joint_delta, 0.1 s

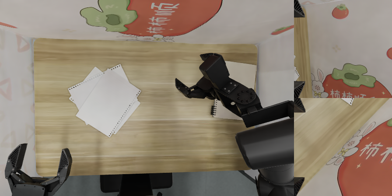R joints -2 -40 9 -148 -14 89 27, 397 -185 165, 48 33 -81, 70 -71 12, 108. L joints 93 19 8 -139 10 -36 3, 173 245 251, 97 -14 -19, -14 -99 1, 108. Camera 304 -6 699, -3 -7 -100, 0 -100 7

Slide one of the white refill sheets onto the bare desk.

R202382741620070501209500 L541486503561500391484500
